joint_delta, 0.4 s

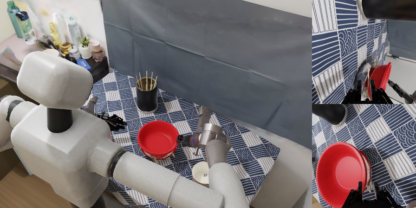R joints -55 92 37 -117 110 45 -1, 359 -245 125, 27 53 -81, 29 -84 -46, 24. L joints 17 36 20 -128 -123 14 38, 339 44 87, 54 -69 -49, 39 -31 87, 18. Camera -336 -506 1154, 60 33 -73, 49 -87 0

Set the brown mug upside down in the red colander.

R513343568466134598758506 L500500500500500500500501
